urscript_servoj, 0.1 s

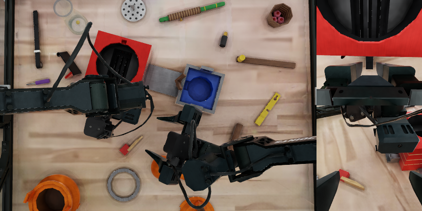R joints 17 106 55 15 29 22, -49 15 110, 28 82 -51, 94 -34 -4, 80. L joints 8 110 69 -55 2 113, 29 148 33, -5 4 -100, -27 -96 -3, 27. Camera -4 4 865, 4 1 -100, -1 -100 -1
servoj([0.3030, 1.8517, 0.9559, 0.2561, 0.5094, 0.3847]) # right
rq_move(0) # right
servoj([0.1340, 1.9150, 1.2069, -0.9520, 0.0335, 1.9727]) # left
rq_move(170) # left

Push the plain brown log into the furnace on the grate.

servoj([0.1387, 1.8941, 1.2428, -1.0080, 0.0372, 1.9787]) # left
rq_move(168) # left
